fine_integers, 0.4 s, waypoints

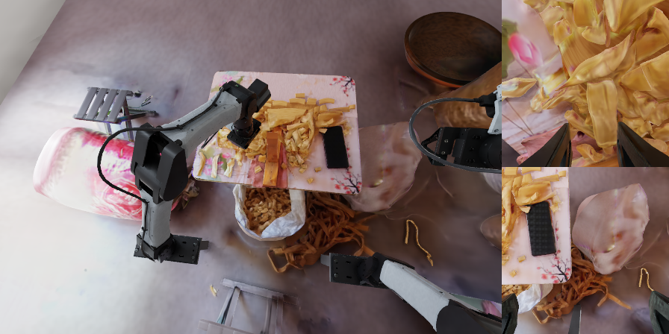R 271 -356 323, 49 -1 -87, -1 -100 1, 98. L 369 92 62, -1 0 -100, 88 -47 -1, 37. Camera 55 5 731, 32 9 -94, 11 -99 -5
27093,-35604,32275,30285,-132,7895,9820,36887,9185,6244,-26882,-16131,66,3671

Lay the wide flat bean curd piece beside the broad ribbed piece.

27101,-35595,32289,30286,-130,7905,9820,37584,8658,6451,-25741,-17726,117,3710
